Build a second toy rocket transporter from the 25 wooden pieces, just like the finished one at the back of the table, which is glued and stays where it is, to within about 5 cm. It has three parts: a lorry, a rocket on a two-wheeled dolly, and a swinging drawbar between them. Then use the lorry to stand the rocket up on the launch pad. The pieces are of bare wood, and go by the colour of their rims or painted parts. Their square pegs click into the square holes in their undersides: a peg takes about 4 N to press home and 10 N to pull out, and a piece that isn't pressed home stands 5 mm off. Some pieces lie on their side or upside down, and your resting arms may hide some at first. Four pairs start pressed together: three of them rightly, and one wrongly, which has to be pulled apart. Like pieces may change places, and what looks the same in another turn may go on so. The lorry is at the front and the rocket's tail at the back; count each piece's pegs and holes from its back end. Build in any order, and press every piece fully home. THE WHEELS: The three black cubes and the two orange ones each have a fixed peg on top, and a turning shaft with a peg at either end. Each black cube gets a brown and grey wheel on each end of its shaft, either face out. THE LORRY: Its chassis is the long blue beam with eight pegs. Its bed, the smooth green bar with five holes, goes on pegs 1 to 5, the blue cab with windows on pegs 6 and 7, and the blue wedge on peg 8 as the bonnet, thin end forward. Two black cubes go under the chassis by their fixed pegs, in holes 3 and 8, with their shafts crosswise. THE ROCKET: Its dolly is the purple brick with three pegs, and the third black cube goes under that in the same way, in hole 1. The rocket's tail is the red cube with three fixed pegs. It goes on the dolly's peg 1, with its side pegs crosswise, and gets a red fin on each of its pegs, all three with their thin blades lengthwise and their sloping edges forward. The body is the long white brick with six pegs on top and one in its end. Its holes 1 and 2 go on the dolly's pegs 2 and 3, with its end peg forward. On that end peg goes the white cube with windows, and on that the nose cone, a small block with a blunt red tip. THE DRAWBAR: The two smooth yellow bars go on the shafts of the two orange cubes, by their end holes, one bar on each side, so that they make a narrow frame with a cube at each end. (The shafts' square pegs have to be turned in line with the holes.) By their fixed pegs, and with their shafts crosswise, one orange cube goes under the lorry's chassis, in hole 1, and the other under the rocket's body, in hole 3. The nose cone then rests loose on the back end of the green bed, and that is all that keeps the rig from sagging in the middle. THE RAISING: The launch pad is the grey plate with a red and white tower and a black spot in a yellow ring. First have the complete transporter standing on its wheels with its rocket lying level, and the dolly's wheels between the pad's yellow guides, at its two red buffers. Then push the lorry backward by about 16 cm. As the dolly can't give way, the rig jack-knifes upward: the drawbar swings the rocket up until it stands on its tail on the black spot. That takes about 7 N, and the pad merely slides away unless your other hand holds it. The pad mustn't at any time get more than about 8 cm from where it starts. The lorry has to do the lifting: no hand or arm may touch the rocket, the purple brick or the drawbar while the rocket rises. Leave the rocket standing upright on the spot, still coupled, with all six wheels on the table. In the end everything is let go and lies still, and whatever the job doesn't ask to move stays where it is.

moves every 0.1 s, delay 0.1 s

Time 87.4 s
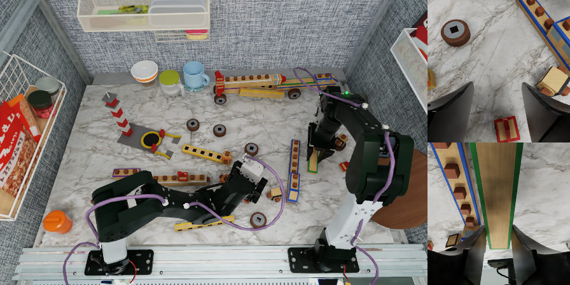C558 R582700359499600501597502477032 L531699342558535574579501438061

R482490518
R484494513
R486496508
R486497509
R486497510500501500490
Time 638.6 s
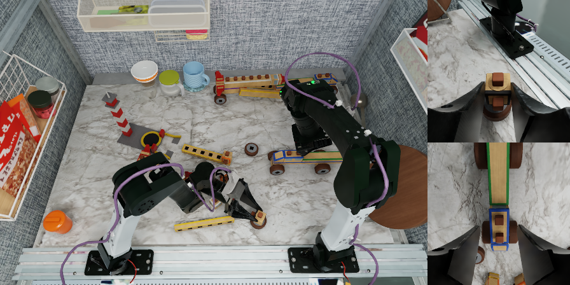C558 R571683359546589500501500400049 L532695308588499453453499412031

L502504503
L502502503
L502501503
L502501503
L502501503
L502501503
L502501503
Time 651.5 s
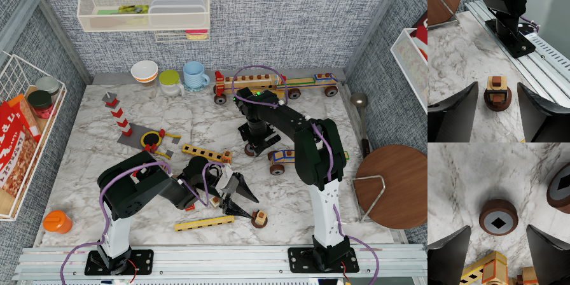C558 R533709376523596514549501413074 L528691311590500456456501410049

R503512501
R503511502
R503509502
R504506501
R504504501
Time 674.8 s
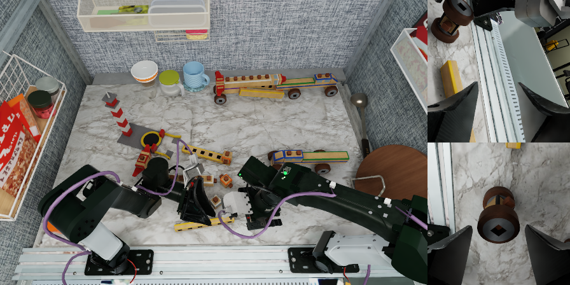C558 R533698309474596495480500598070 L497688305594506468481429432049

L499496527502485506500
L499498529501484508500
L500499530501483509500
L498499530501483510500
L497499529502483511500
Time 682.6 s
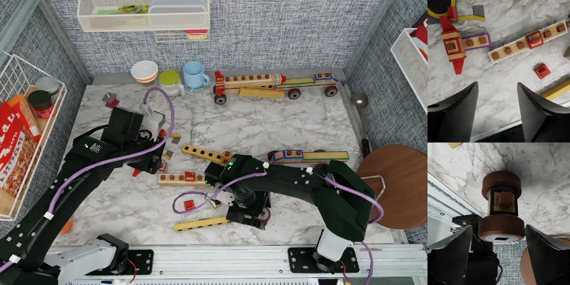C558 R535701308525596490533501594070 L453668341524581554592500460049

R495505504
R496504503
R498503503
R499502502
R499502501
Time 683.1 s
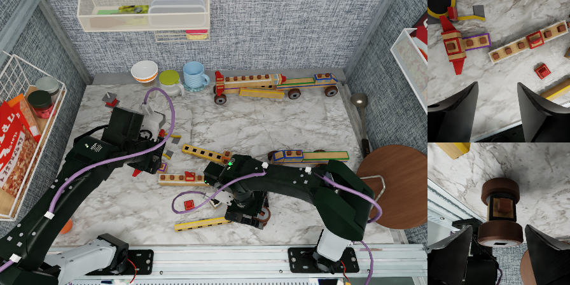C558 R534702308523597491533501594070 L453669341523581554592500460049

R500501501
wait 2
R500501501500500499460
R500501501500500499460
R500501501500500500460
R500501501500500500460
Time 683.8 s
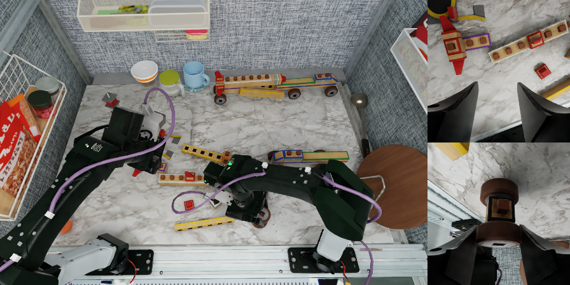C558 R534702308523597491533501594052 L453669341523581554592500460049

R500501501500500500460
R499501500500500500460
R500486500501500500490
R501472500502501500490
R503472504510504499490
R504474507518506499490
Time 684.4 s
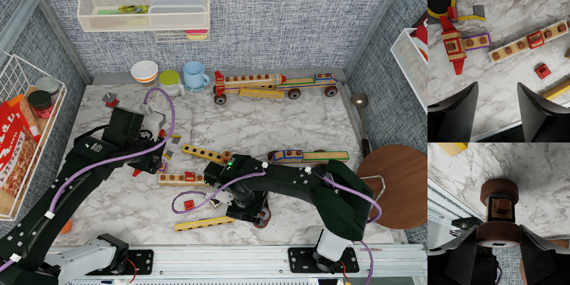C558 R535701308525597491534500594052 L453669341523581554592500460049

R506481509525508500490
R507487510528509500490
R509493511529510501490
R507496514530511503490
R504497516531511506490
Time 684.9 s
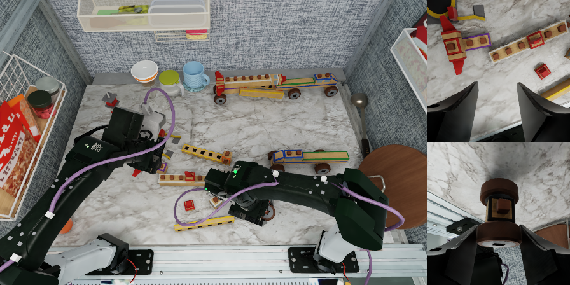C558 R538697310527595513540476588052 L453669341523581554592500460049

R502496517532512509490
R501495518532512511490
R500495518532511512490
R499495519532511514490
R499495519532511515490
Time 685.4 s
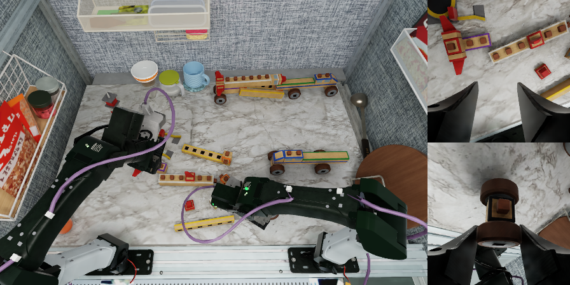C558 R541698313525587542553452570052 L453669341523581554592500460049

R498494519531511517490
R497493519531511518490
R497492519531510519490
R497492519531510520490
R497491519531510521490
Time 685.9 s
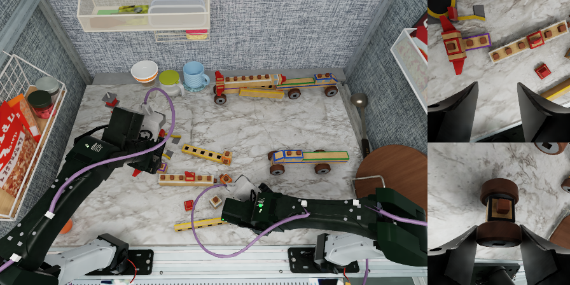C558 R544700316519575563566443548052 L453669341523581554592500460049

R496490519531510522490
R495490519530509523490
R495489519530509524490
R496488518529508525490
R495487518529508526490
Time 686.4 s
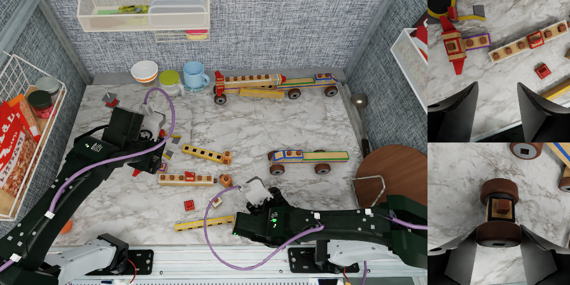C558 R547701319513560579579446528052 L453669341523581554592500460049

R495487517529507527490
R495486517528507528490
R495486516527507527490
R494484515525506527490
R492486513522505523490
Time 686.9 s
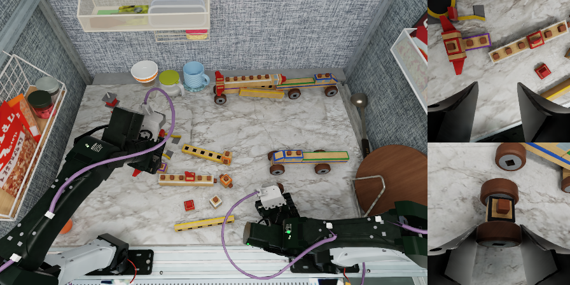C558 R549703322506541591591461511052 L453669341523581554592500460049

R492489511519504520490
R491491509515504515490
R492493507512503512490
R492495506509502509490
R494496505508502507490
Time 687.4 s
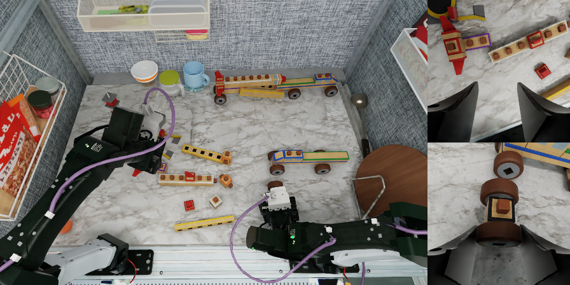C558 R549704324504531595596473505052 L453669341523581554592500460049

R494497505507502506490
R495496505507502505490
R495494504507502505490
R496491504507502505490
R496490504507502505490
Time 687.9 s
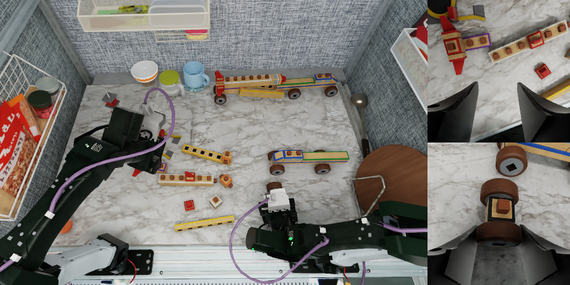C558 R548707324504530595597475504052 L453669341523581554592500460049

R495489504506501505490
R496489504506501505490
R496489504506501504490
R497489504506501504490
R497489504506501503490
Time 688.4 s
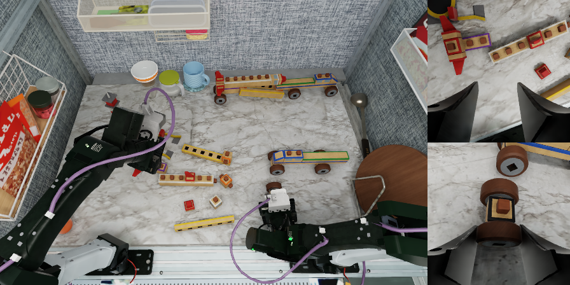C558 R548707325503529596597477504052 L453669341523581554592500460049

R497489504506501503490
R497489504506501502490
R497489504506501502490
R498489504506501502490
R498489504506501502490
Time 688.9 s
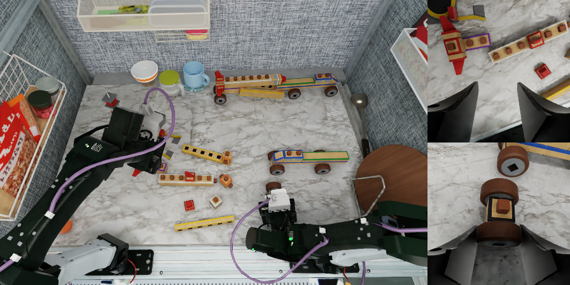C558 R548707325503529596597477504052 L453669341523581554592500460049

R498493504506501502490
R497495504506501501490
R497496504506501501490
R497497504506501501490
R496499503505501502490
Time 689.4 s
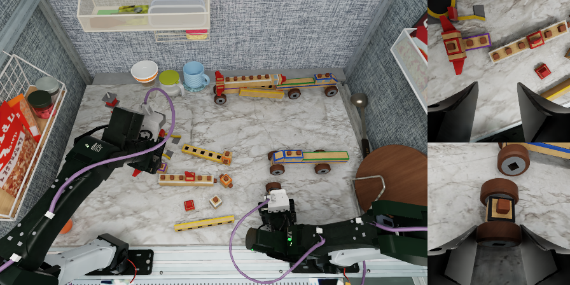C558 R548708325503528596597477503052 L453669341523581554592500460049

R497499503505501502490
R497500502504500501490
R497502501502500502490
R497501501
R497501500
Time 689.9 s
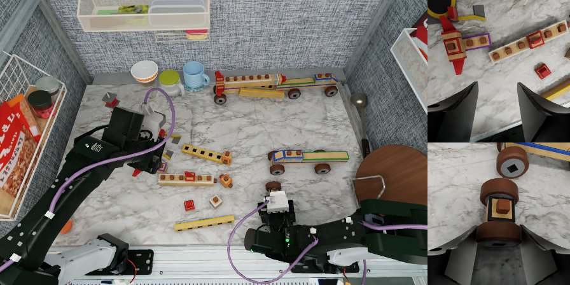C558 R548708326505525597597476501052 L453669341523581554592500460049

R497501500
R497501500
R497501500
R497501500
R497501500
R497501500
R497501499
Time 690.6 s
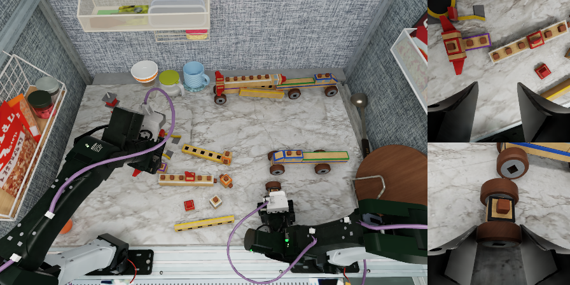C558 R547708326505524597597476501052 L453669341523581554592500460049

R498501499
R498501499
R498501499
R498501499
R498501499500499502519
R498501499500499502519
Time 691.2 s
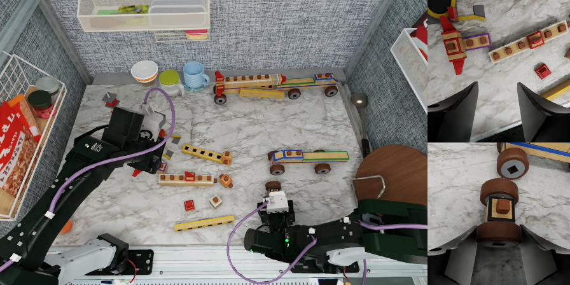C558 R547708326505524597597476501052 L453669341523581554592500460049

R498501499500499502518
R497499500
R498499500
hold
hold
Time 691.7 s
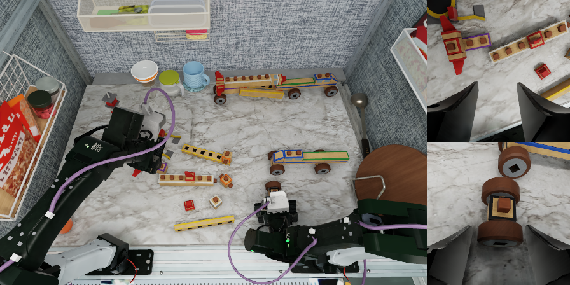C558 R547709326504524597598478502069 L453669341523581554592500460049

R500496498 L506508495496507504500
R501492496500500498500 L512516490493513507500
R501489494 L518523485490518510500
R500486494 L519527481489521512500
R499483494 L517527479488522513500
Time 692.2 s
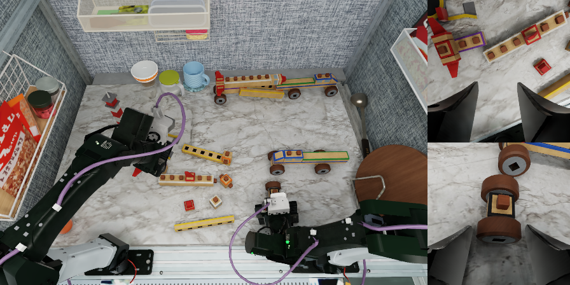C558 R547708324503525597597477503069 L457673340524585547587503450049

R499482495 L515527478488522514500
R500480495 L514527478488522514500
R501480495 L514526478488523514500
R500478494 L513524478489523514500
R500477494 L513524479489523514500
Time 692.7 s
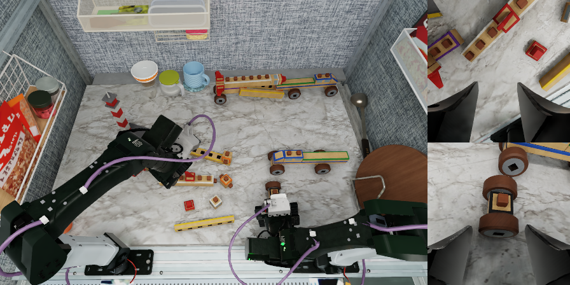C558 R547705321503526596597478503069 L466684333520594527567507426049

R501477494 L514522479489523513500
R503477494503501498500 L514521480490523513500
R503477494503501498500 L514519481490523513500
R503476495502501498500 L515517482491523512500
R502476496502501498500 L514515484491521511500
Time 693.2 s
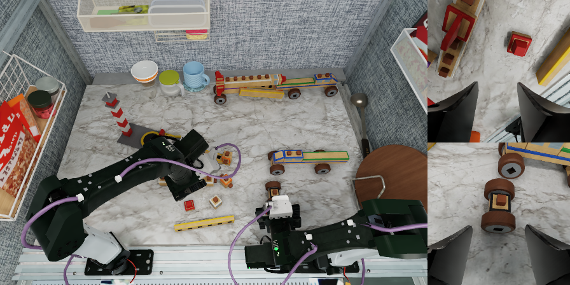C558 R546700319502526597598479503069 L472695326511599511545505411049

R503478497502501498500 L512513486492519510500
R502480498 L508509489494515508500
R502482499 L504507492496510506500
R501483499 L501505495497506504500
R499483499 L500505497498504502500
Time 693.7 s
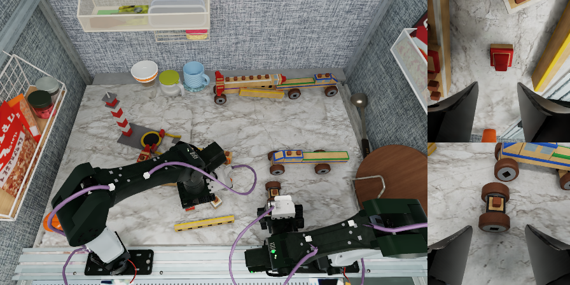C558 R547696318504525597598478502069 L476702322502600503527502404049

R498484499 L500505498498503502500
R498489500 L500504498499502501500
R499494500 L498503497498502502500
R498498501 L497502496498502502500
R498498501 L496502495498502503500
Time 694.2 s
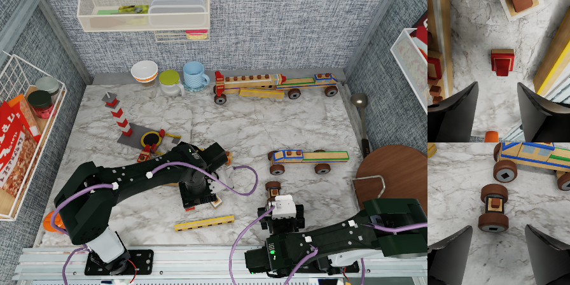C558 R547695317504525597598478502069 L477703323503600503526502403049

R498497501 L495502495498501503500
R499496501 L495502494497501503500
R500496501 L495502494497501503500
R500495501 L495502494497501503500
R501495501 L495502494497501503500
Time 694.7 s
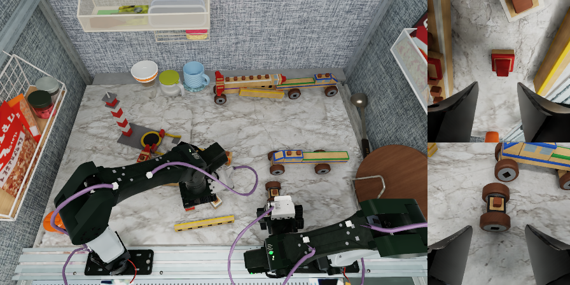C558 R546695317504525597598479502069 L477703323503600503525502403049

R501495501 L495501494497501503500
R501495501 L495501494498501503500
R501495501 L495501495498501503500
R501495501 L495501494498501503500
R501495501 L495502494497501503500
R501495501 L495502494497501503500
R500496501 L495502494497501503500
R499496501 L495502494497501503500
R498496501 L495501494497501503500
R498496501 L495501495498501503500
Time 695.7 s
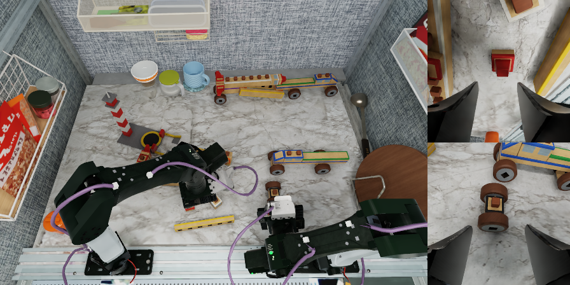C558 R547695317504525597597477501069 L477703323503600503525502403049

R498496501 L495501495498501503500
R498496501 L495500495498501503500
R498496501 L496509494498501503500
R498497501 L496515494498501503500
R498497501 L496517494498501503500
R498497500 L497517496
R497497501 L500514498
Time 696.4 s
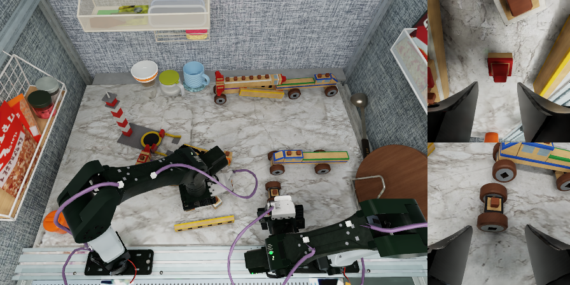C558 R547695317505525597597477501069 L476707322501600502525501403049

R497497501 L500513498
R497497501 L500512497
R497497501 L499511497
R497497501 L499511497
R497497501 L499511497
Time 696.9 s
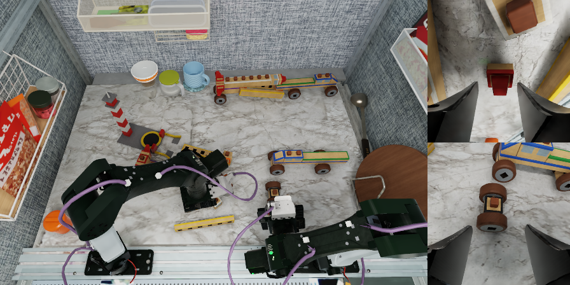C558 R547695317505525597597476502069 L477711322501600502525502403049

R497497501 L498508497
R497497501 L498505497
R497498501 L498503497
R498498500 L498502497
L497502496
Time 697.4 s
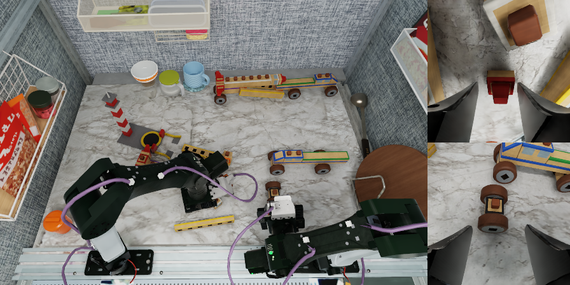C558 R547695317504524597597477502069 L477713323502600502525502403049

L496502496
L496501496
L496501496
L496501496
L496501496
L496501496
L496501496
L496501496
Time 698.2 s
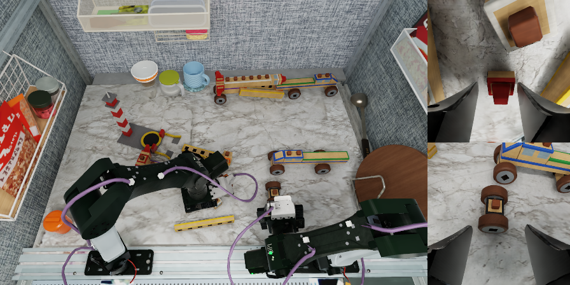C558 R547694317504524597597477502069 L477713323502600502525502403049

L496501496
L497501496
L498500497
L499500498
hold
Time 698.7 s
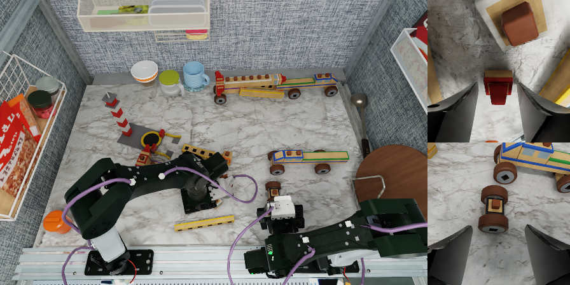C558 R547694317504524597597477502069 L476713322501600501524501403049

hold
hold
L499499500500500500460
L499499500500500500460
L499499500500500500461
L500499500500500500470
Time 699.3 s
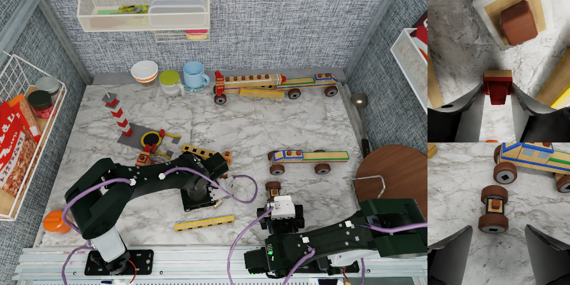C558 R547694317504524597597477502069 L476713321500600501524501403031

L500499500500500500470
L500499500500500499469
R487500495498499497500 L501486501
R475499489495498494500 L502474501500499499490
R463499484493496490500 L511467504501494499490
R462501481491496488500 L522462508502489497490
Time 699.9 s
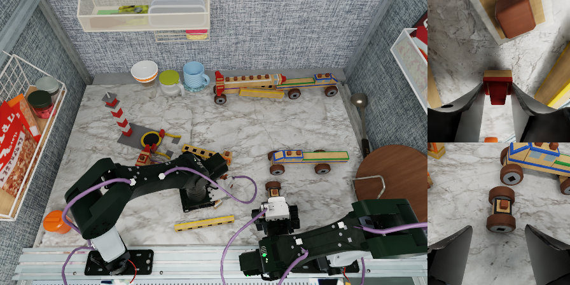C558 R539693315501524597597475505069 L475711320497600499524499403031

R467503481489497486500 L529463510503486496490
R468505480488496484500 L530469508502482497490
R468505480487496483500 L528476506500480499490
R469505480487495483500 L527480505499479500490
R471506481488494483500 L528479505500479500490
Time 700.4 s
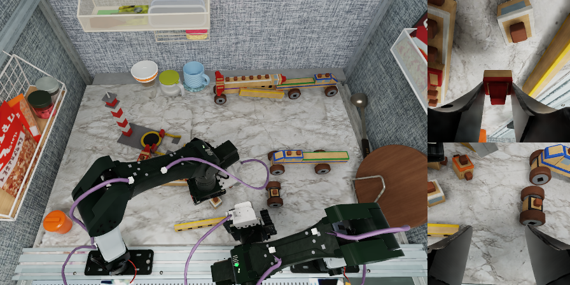C558 R523692309498532595593466513069 L485702324500600501538501407031

R475506482489494484500 L528478505500479499490
R480506484490494485500 L525479505501481499490
R483507486490495487500 L521485503501483499490
R487507488491496489500 L517491502500486499490
R490508489492497491500 L516494501501488499490
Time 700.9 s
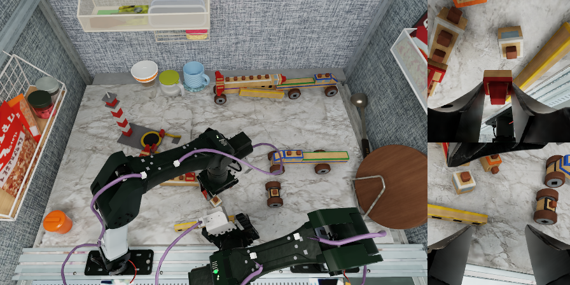C558 R512691304496539592587455523069 L493697325500600501555501417031

R491508490493497492500 L515495502501490498490
R496508492494498494500 L513493503502492498490
R499510494494499495500 L511495503502494497490
R500512495495500497500 L510498503502496497490
R500514495495500497500 L509501503502497497490
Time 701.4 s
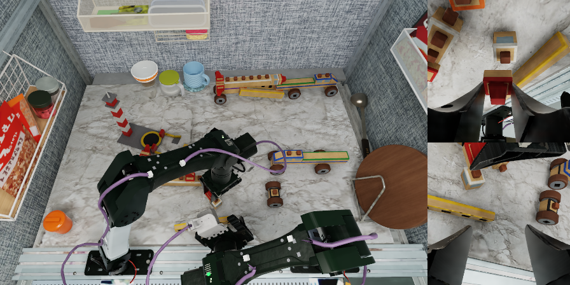C558 R509692303496542591583450526069 L495698325498600500562501421031

R499516495495500498500 L509504502502498497490
R499515495495500499500 L509504502502498497490
R499513495495500500500 L508504502502498497490
R500511496495501500500 L507503503502498498490
R501511496495501499500 L506502503501498498490
